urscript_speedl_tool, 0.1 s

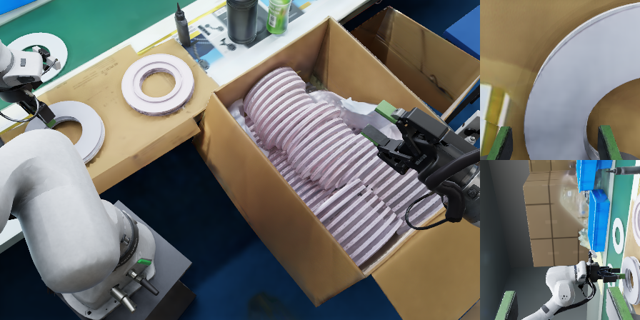R 230 545 330, -72 0 69, 0 100 0, 72. L -515 818 502, 0 100 0, 83 0 -55, 70. Camera 863, 0 91 42, 100 0 0

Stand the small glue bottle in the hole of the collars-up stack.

speedl(in_tool([0.000, 0.000, 0.000, 0.00, 0.00, 0.00]), a=5) # right
rq_move(52) # right
speedl(in_tool([0.067, 0.027, -0.136, 0.06, 0.11, -0.23]), a=5) # left
rq_move(85) # left
